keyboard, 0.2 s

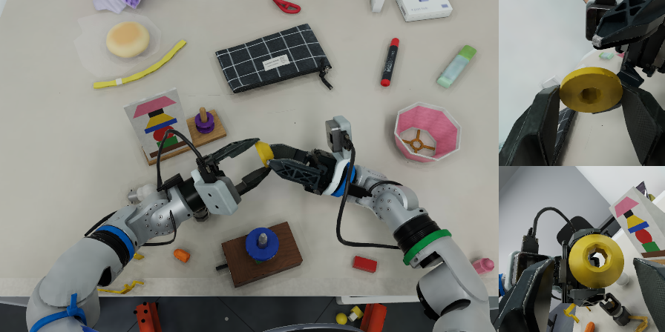R 34 536 277, -94 -28 19, -5 68 73, 64. L 16 536 278, 86 -12 50, 44 67 -60, 44. Camera 671, 0 90 44, 100 0 0

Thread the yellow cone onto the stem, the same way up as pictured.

R> a6 r2 w1 L> x6
